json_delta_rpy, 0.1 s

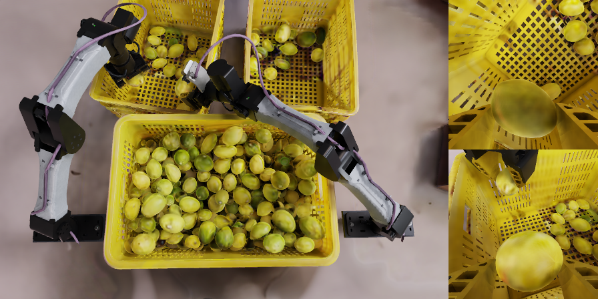R 419 107 270, 36 78 -51, 90 -43 -1, 57. L 466 285 248, 7 2 -100, 57 -82 2, 55. Camera 43 10 1070, 22 -1 -98, -1 -100 1

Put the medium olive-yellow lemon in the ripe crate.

{"right": {"position": {"x": -0.4, "y": -0.2, "z": -0.8}, "grip": 0.54}, "left": {"position": {"x": -0.2, "y": 0.3, "z": -0.9}, "rotation": {"roll": 0.1, "pitch": 0.2, "yaw": 0.0}, "grip": 0.52}}
